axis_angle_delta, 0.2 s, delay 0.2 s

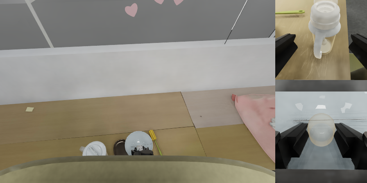R 429 -13 60, 57 9 -82, 15 -99 0, 41. L 250 -26 85, 20 -79 -57, -97 -25 0, 77. Base. Camera 117 -1 1024, 66 0 -75, 0 -100 0

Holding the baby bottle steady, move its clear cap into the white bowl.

right position: 0.6 0.1 -0.3; rotation: 0.00 -0.89 0.46 0.4; gripper: 3.0
left position: -0.2 1.0 0.6; rotation: 0.81 -0.28 -0.52 0.1; gripper: 7.8
base: 0.0 0.0 0.0
